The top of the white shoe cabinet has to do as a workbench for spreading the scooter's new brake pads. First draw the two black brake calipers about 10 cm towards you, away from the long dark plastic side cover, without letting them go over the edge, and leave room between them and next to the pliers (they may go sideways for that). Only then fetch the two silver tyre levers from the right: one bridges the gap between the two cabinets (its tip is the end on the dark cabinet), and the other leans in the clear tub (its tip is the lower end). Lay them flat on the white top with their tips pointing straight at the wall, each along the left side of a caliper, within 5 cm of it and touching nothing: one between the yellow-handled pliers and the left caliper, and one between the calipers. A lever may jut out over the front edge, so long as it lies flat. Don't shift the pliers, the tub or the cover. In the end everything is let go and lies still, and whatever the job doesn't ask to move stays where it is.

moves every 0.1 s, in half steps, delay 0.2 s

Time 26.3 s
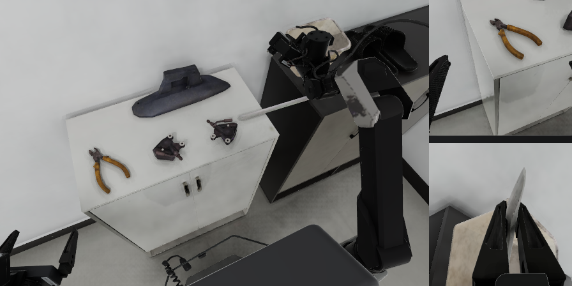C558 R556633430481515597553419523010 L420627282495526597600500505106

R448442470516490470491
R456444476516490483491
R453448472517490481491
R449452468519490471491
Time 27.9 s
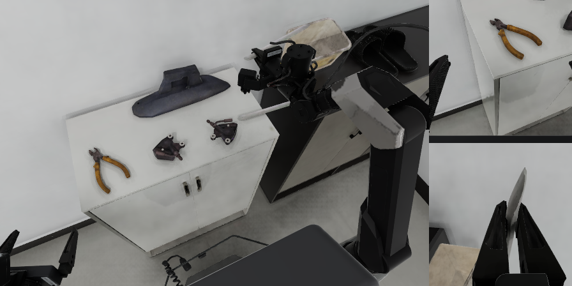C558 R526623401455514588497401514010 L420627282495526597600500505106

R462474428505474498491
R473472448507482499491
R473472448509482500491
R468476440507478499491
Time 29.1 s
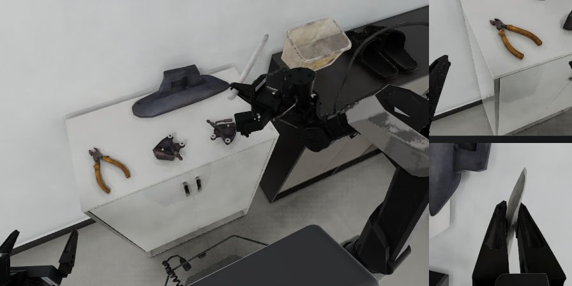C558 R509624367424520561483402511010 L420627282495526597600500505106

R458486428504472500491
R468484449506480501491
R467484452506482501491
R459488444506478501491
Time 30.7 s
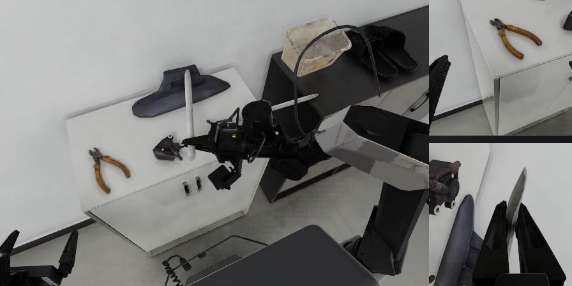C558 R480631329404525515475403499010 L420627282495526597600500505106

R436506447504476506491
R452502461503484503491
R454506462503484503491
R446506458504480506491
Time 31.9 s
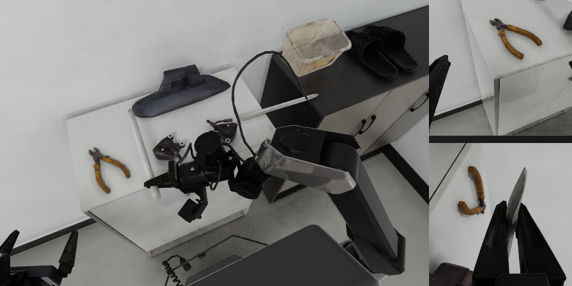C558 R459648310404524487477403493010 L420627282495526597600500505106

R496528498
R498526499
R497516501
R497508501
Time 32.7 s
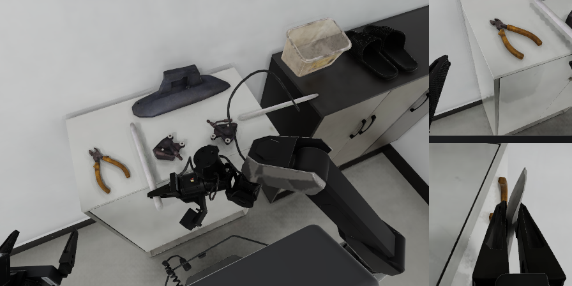C558 R458658309404524486477403492010 L420627282495526597600500505106

R496498500
R496492500
R497486501
R497484503504500506491
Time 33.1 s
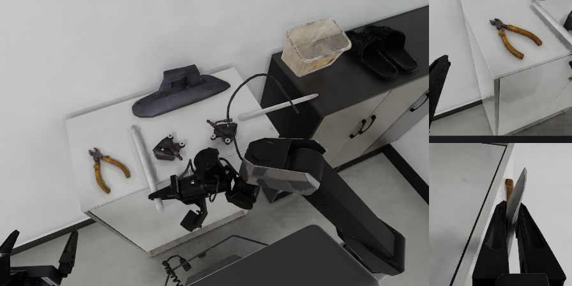C558 R459661308404524486477403492010 L420627282495526597600500505106

R495484502504498506491
R497486501
R497488503
R498492504
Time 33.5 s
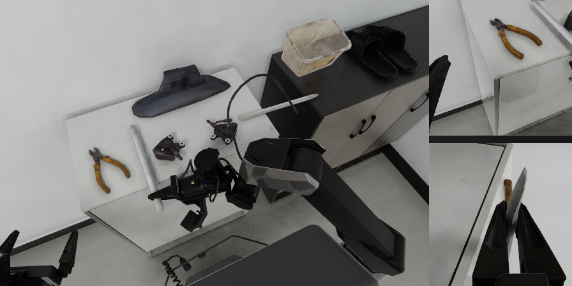C558 R458660308404523486478403491010 L420627282495526597600500505106

R498494504
hold
hold
hold
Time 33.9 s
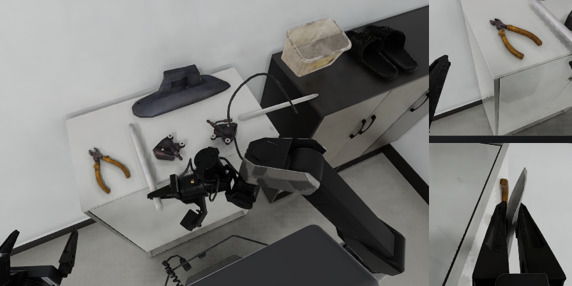C558 R458659309403522486479403491010 L420627282495526597600500505106

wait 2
R505514498498504499491
R510524498498506499491
R511532496499506497491
R509532495498504495491
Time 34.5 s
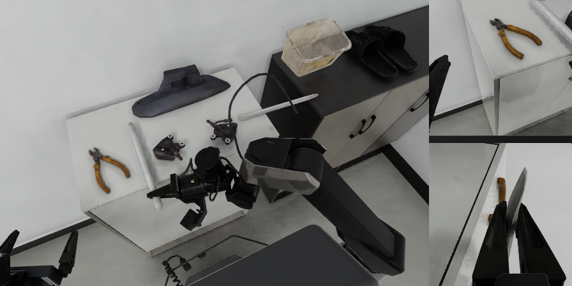C558 R459659309403520487481402490010 L420627282495526597600500505106

R505526498
R503522497
R503524497
R504526495
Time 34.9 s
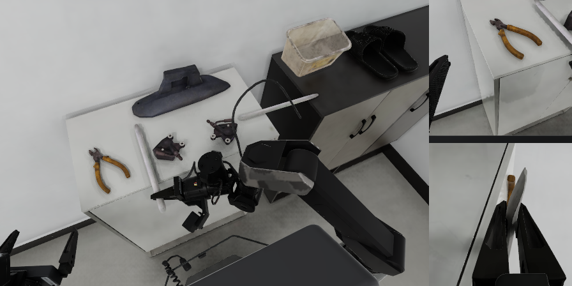C558 R460662309403521489480402491010 L420627282495526597600500505106

R503528497
R503524497
R503518497
R502510496
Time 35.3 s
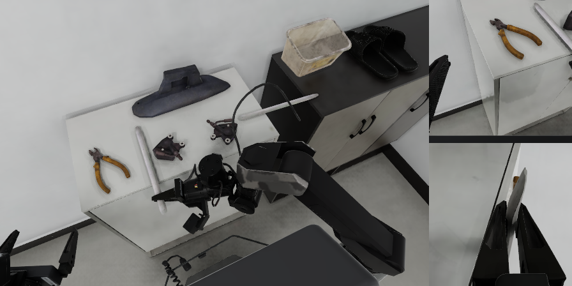C558 R460666309403521489480403491010 L420627282495526597600500505106

R502506496
R501506498
R503506499
R501504498
hold
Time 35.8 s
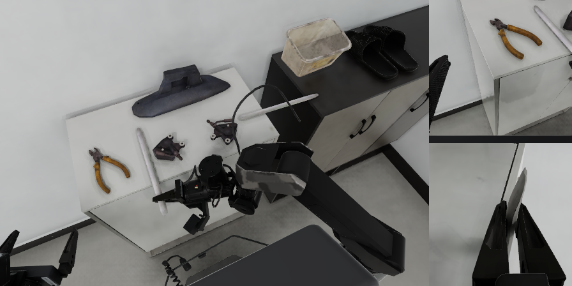C558 R460667309403522489479403492010 L420627282495526597600500505106

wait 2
R501502498500500500529
R500502500500500500529
R500504500500502500523
R503506499499502497505
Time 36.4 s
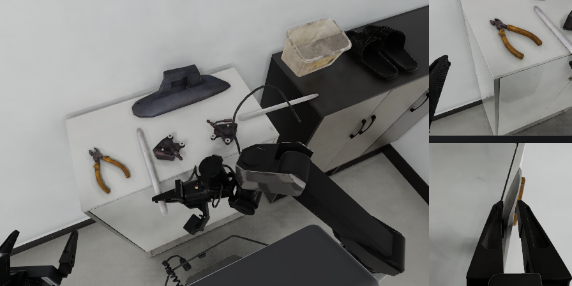C558 R460666309403521489480402491024 L420627282495526597600500505106

R503506499
R503506499
R502504501
R527498503
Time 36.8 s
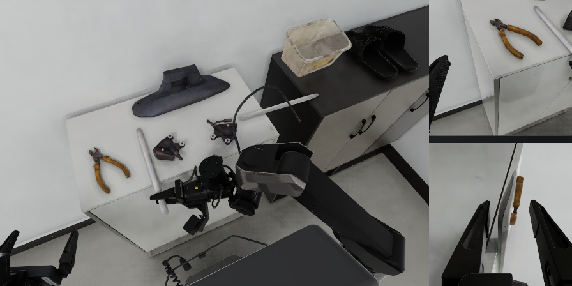C558 R460666309403521490480402491037 L420627282495526597600500505106

R552492506
R568476511499502497500
R569464518497506497500
R561456516499508497500
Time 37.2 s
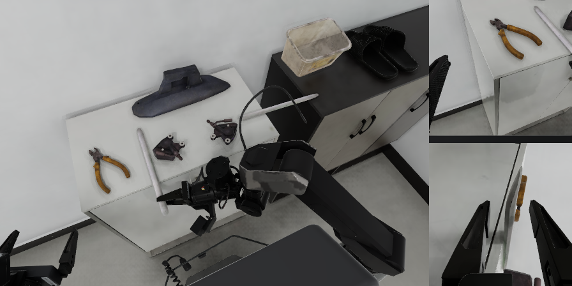C558 R468666309403524490477403492037 L420627282495526597600500505106

R563434520495516491500
R570414525490524483500
R570402534491530481500
R568398539494530484500
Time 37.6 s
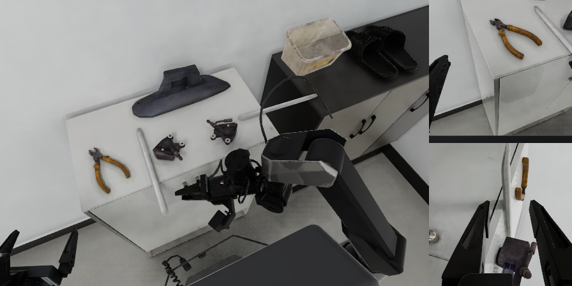C558 R478661311405531495469405498037 L420627282495526597600500505106

R564420542494528484500
R559434549493530486500
R535454535496520494500
R536466536496518489500
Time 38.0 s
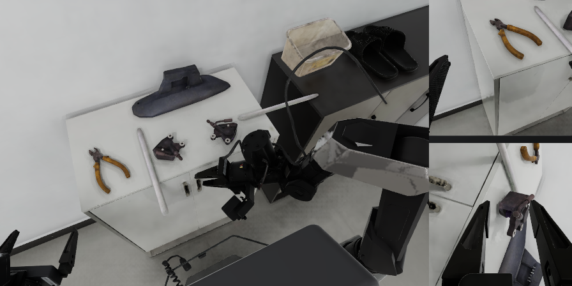C558 R493648318413548512453413515037 L420627282495526597600500505106

R548476545493524481500
R556470556491530481500
R555462558490530483500
R558466557491530481500
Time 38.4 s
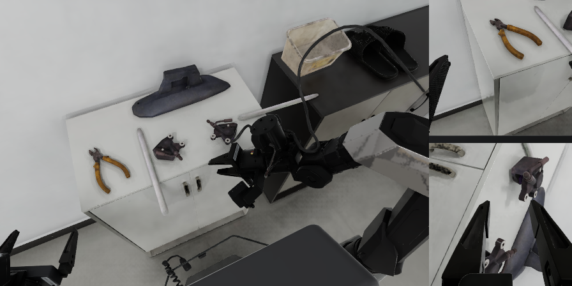C558 R500646324421558519446419525037 L420627282495526597600500505106

R557468558492532479500
R555474558490530478500
R554478559490530478500
R553488563490532478500
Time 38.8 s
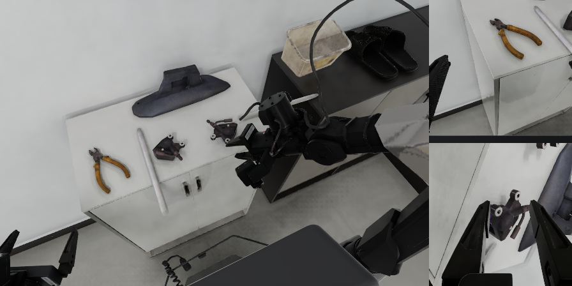C558 R512641334437572529441431542037 L420627282495526597600500505106

R552498565488530477500
R549512566486530476500
R546520569488530477500
R530518546491518485500
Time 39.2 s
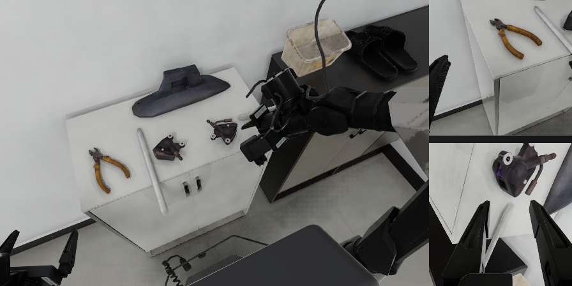C558 R523639346457584534442446561037 L420627282495526597600500505106

R528524545491518485500
R533528554491524481500
R526524549491520485500
R528530550489518484500
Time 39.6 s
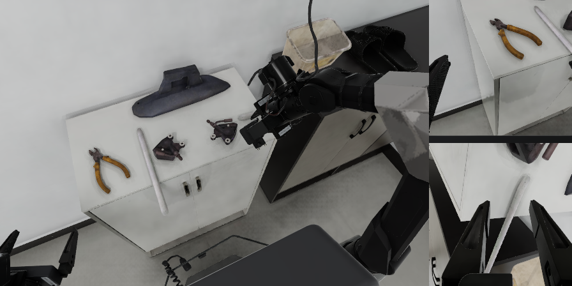C558 R529643355473590535445456571037 L420627282495526597600500505106

R536534558489522480500
R527528552492520483500
R526532549491520485500
R527530547489520484500
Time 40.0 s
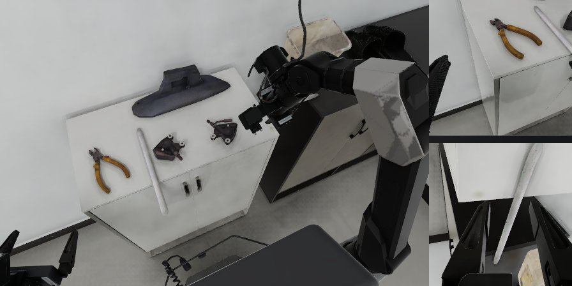C558 R535647364487594532451466580037 L420627282495526597600500505106

R529528548491518485500
R518524532493510490500
R515520524495510491500
R515516524495510491500
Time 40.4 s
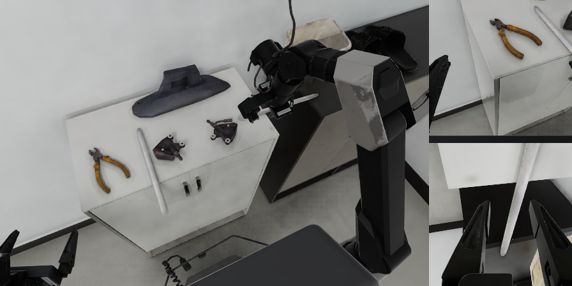C558 R539651371497596528456474586037 L420627282495526597600500505106

R515514526497510492500
R514516524496510494500
R512514518496508494500
R512510518498506495500
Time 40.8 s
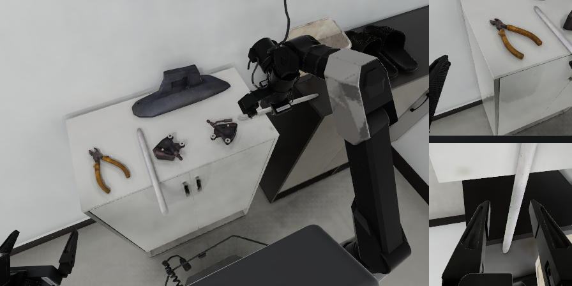C558 R541653375504597526460478589037 L420627282495526597600500505106

R511510516498506495500
R511510516498506495500
R509510515497506497500
R507508510
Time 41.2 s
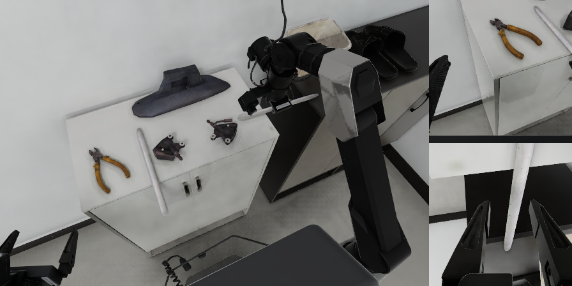C558 R543654377509597523463481591037 L420627282495526597600500505106

R506506507
R505502504
R503500503
hold
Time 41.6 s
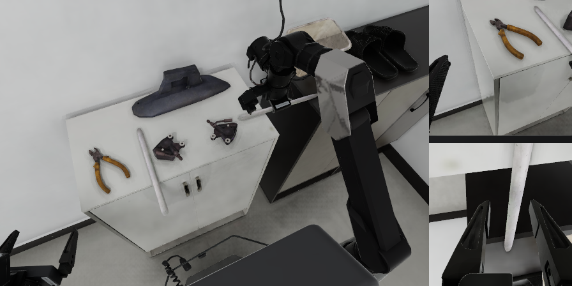C558 R543655378510597522464483592037 L420627282495526597600500505106

hold
hold
hold
hold
hold
